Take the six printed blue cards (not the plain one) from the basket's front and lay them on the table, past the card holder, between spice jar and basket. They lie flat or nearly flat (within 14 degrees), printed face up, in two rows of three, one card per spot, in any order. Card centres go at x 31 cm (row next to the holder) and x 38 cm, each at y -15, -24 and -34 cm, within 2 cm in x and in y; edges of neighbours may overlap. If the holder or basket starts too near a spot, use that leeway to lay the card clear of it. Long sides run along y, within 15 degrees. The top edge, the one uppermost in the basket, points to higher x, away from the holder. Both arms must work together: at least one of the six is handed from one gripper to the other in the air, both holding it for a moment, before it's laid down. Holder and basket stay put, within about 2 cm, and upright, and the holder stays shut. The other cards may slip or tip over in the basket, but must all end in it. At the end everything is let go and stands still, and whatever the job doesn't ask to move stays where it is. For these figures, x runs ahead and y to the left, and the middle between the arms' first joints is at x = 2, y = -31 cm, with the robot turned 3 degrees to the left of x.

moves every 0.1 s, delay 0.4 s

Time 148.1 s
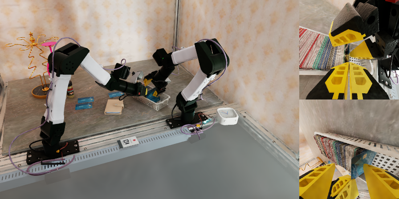C532 R501657530454584528563553443063 L495655523574548546565462435001

R496495505503499503500
R495494505503499503500
R495494505503499503500
R495494505503499503500
R497496503502499502500
R498497501501499502500
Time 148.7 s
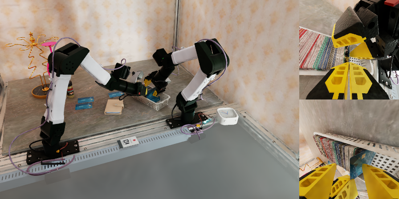C532 R501657530455585528563552442058 L495655523574548547566462435001

R500499498499499501500
R500500498
R501501496498499500515
R502502494497499499515
R502502495497499499508
R502502495
R502502495
R502502495
R502501495
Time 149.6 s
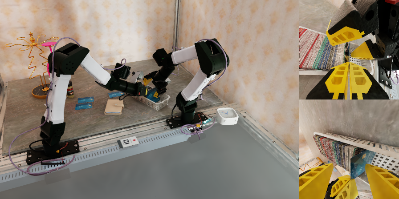C532 R501657530455585528563552442072 L495655523574549546566462435000

R502502495
R502501495
R502502495
R502502495
R502501496
R502501496
R501501495
